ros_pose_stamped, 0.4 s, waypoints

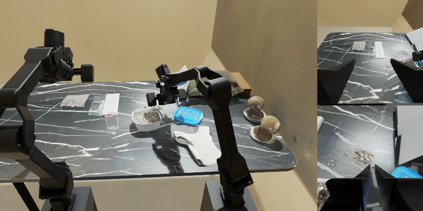R 492 -85 53, 55 9 -83, 18 -98 1, 8. L 350 276 278, 75 1 -66, 0 -100 -1, 86. Camera -415 -13 675, 82 -4 -57, -5 -100 0
right_pose: {position: {x: 0.4918, y: -0.0855, z: 0.0534}, orientation: {x: -0.953, y: -0.088, z: -0.289, w: 0.023}}
right_gripper: {position: 0.0076}
left_pose: {position: {x: 0.3496, y: 0.2762, z: 0.2777}, orientation: {x: -0.910, y: 0.001, z: -0.415, w: 0.005}}
left_gripper: {position: 0.0860}

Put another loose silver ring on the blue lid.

right_pose: {position: {x: 0.4300, y: -0.1750, z: 0.0459}, orientation: {x: -0.953, y: -0.081, z: -0.289, w: 0.021}}
right_gripper: {position: 0.0028}
left_pose: {position: {x: 0.3496, y: 0.2764, z: 0.2779}, orientation: {x: -0.910, y: 0.001, z: -0.415, w: 0.005}}
